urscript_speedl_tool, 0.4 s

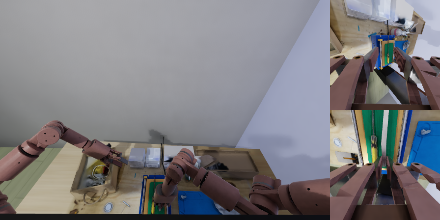R -24 749 192, -16 99 -2, 99 17 4, 9. L -213 625 338, 61 79 0, 79 -61 0, 36. Base. Camera 908, 0 64 77, 100 0 0

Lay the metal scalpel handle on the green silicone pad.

speedl(in_tool([0.002, 0.007, 0.042, 0.00, 0.00, 0.00]), a=5) # right
rq_move(255) # right
speedl(in_tool([0.000, 0.000, 0.000, 0.00, 0.00, 0.00]), a=5) # left
rq_move(144) # left
set_base([0.000, 0.000, 0.000])
